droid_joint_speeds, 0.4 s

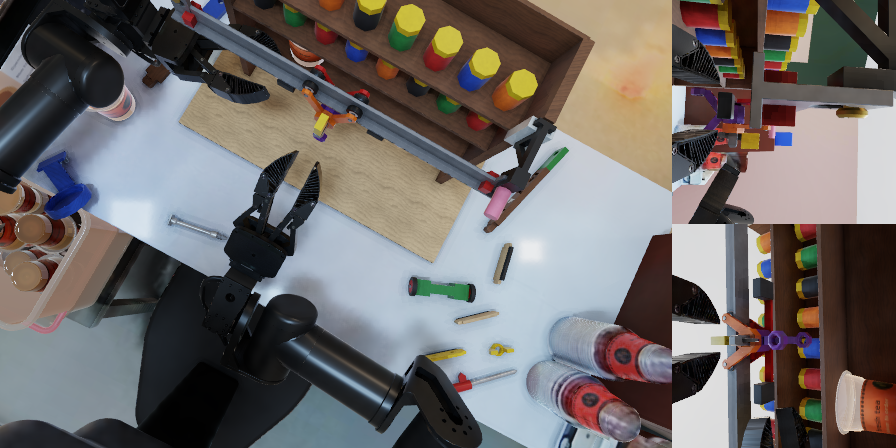R joints -39 -25 93 -104 174 13 94, 414 4 288, 88 -2 47, 1 100 3, 25. L joints -31 30 -24 -69 49 -7 -80, 504 104 275, 6 -97 23, -100 -6 1, 42. Camera 303 -47 840, 12 -4 -99, 47 -88 9

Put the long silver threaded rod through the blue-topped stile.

[0.08, -0.03, -0.04, -0.22, -0.24, 0.00, 0.01, 0.75, 0.43, 0.16, -0.03, -0.57, -0.15, 0.06, 0.61, 0.60]
